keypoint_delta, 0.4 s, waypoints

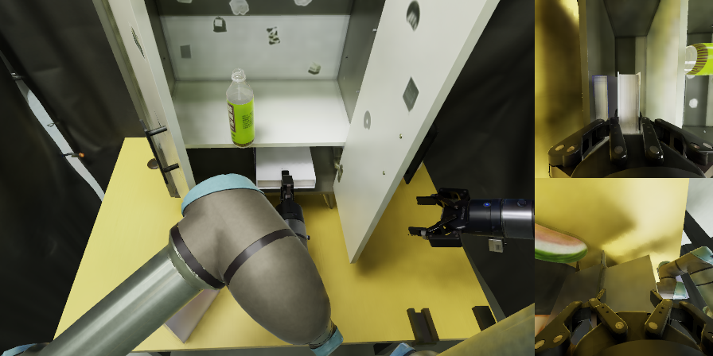R 343 630 393, -73 57 38, -47 0 -88, 88. L 56 717 570, -3 9 100, 0 -100 9, 34. Camera 932, 1 78 62, 100 -1 0

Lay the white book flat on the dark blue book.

R500500500 L497528512500521496500454504
